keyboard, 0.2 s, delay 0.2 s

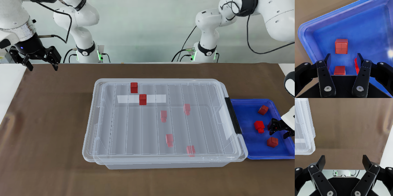R -370 532 519, -1 100 8, -100 -1 -4, 88. L 618 803 395, 3 100 1, -95 2 32, 57. Camera 886, 2 80 59, 100 -3 0

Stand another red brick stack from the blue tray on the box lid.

L> x1
